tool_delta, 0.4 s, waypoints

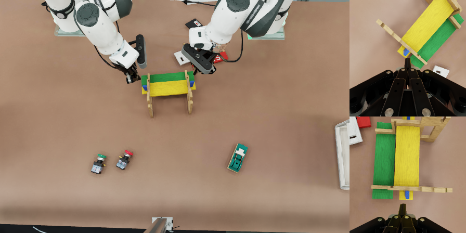R -156 843 468, 24 97 -1, 10 -4 -99, 0. L 84 828 486, -23 97 -7, -72 -12 68, 0. Camera 1033, 0 94 34, 100 0 0

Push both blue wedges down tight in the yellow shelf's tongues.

R514511524504496503499 L503502536498494494500
